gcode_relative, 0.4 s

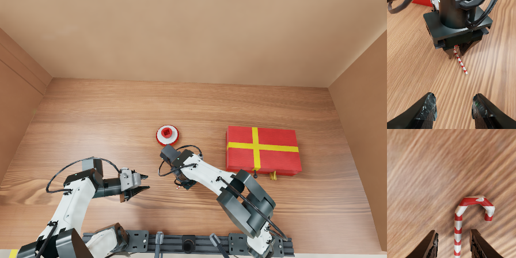R 235 22 18, 0 1 -100, -76 -64 -1, 29. L 195 166 131, 25 -83 -50, -96 -29 0, 27. Camera 54 -19 862, 45 2 -89, 3 -100 -1

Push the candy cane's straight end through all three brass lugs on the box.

T1 G91 G1 X-0.2 Y0.4 Z0.2 A0.0 B0.0 C0.0 S30.0
T2 G91 G1 X0.0 Y0.0 Z0.0 A0.0 B0.0 C0.0 S26.7
